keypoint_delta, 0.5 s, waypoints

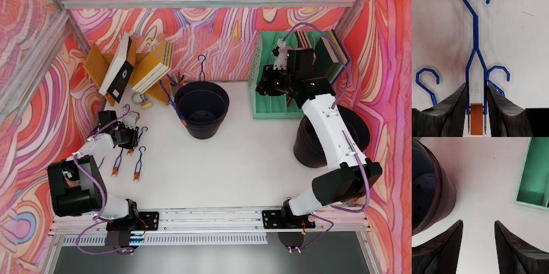R 209 553 538, -30 56 77, 95 20 22, 36. L -336 800 437, 15 82 55, 96 1 -28, 23. Camera 849, -1 86 50, 100 1 0

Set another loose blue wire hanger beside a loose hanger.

R577484435544498524547500498 L561496457465487529508488511
